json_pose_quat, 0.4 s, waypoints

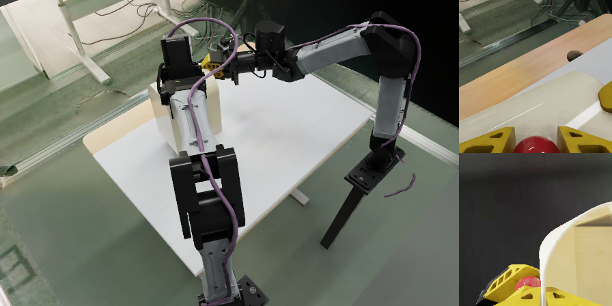R 458 -39 249, 59 81 -5, -7 -1 -100, 1. L 462 26 261, 70 -52 -50, -57 -82 5, 23. Camera -109 401 816, 44 -41 -80, -68 -73 0
{"right": {"position": [0.458, -0.039, 0.249], "rotation": [0.661, -0.682, 0.241, -0.197], "gripper": 0.001}, "left": {"position": [0.462, 0.026, 0.261], "rotation": [0.170, 0.829, -0.248, 0.472], "gripper": 0.023}}

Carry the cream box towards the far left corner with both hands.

{"right": {"position": [0.459, 0.008, 0.242], "rotation": [0.665, -0.669, 0.244, -0.228], "gripper": 0.000}, "left": {"position": [0.463, 0.071, 0.256], "rotation": [0.178, 0.803, -0.279, 0.495], "gripper": 0.000}}
